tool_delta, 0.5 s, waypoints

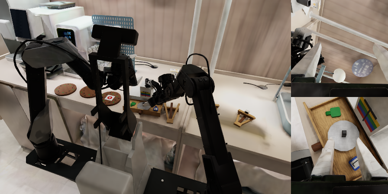R 10 601 765, -57 66 49, 65 0 76, 37. L -37 365 721, 42 15 90, -24 -93 27, 97. Camera 652, 0 59 81, 100 0 0

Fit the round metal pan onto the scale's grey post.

R504501531500500500494 L500500500500500500501
